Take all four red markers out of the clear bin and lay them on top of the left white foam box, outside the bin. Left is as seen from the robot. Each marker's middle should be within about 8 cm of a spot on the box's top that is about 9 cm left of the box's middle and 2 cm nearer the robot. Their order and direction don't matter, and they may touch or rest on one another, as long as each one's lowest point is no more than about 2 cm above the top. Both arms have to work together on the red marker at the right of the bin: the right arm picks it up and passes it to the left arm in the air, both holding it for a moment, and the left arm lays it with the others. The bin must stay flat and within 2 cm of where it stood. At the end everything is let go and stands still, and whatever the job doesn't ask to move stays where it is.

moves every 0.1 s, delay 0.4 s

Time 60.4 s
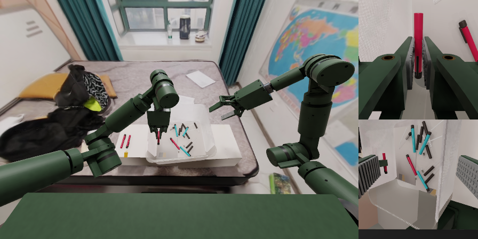C550 R542607351436576513577564505083e614604304 L472634342488599504599511508009e431590306 E500550

L499496501
hold
hold
hold
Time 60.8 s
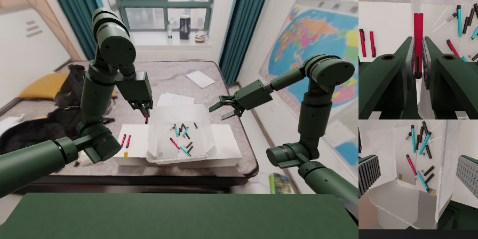C550 R542607351436576513577564505083e614604304 L463603348500598519600499503009e430580310 E500550

L494511502498500500500e493507501
L479538507495500500500e474526501
L461568507492499499500e453547498
L448587500490498500500e439558490
L442591490489498501500e436556481
L448577482490499502500e444545477
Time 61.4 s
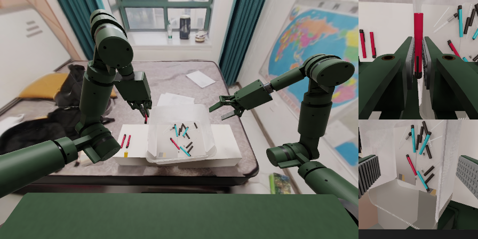C550 R542607351436576513577564505083e614604304 L461607349501598517600498503009e426584310 E500550

L466548484494500502500e464526483
L487518493e486510493
L498503498
hold
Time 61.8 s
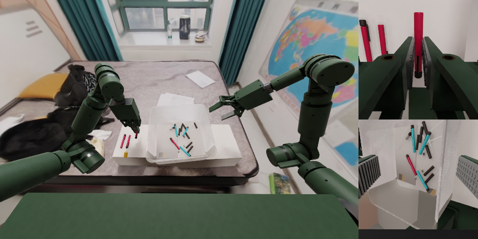C550 R542607351436576513577564505083e614604304 L440641347501600503600499505009e405604306 E500550

hold
hold
L500505500
L500509500
